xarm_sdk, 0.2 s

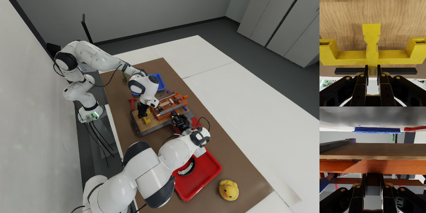R 586 -63 123, -2 100 1, -100 -2 -2, 25. L 342 32 121, -37 1 -93, 0 -100 -2, 17. Camera 245 -528 951, 26 55 -79, 90 -43 0
right.set_servo_cartesian([586.3, -62.5, 123.0, -69.8, 89.1, 21.3])
right.set_gripper_position(247)
left.set_servo_cartesian([341.7, 32.0, 121.1, -179.1, 22.0, 0.6])
left.set_gripper_position(163)

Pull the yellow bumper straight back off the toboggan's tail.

right.set_servo_cartesian([585.3, -62.1, 117.1, 106.3, 89.5, 196.7])
right.set_gripper_position(0)
left.set_servo_cartesian([342.3, 23.0, 114.2, -180.2, 23.2, -0.3])
left.set_gripper_position(0)
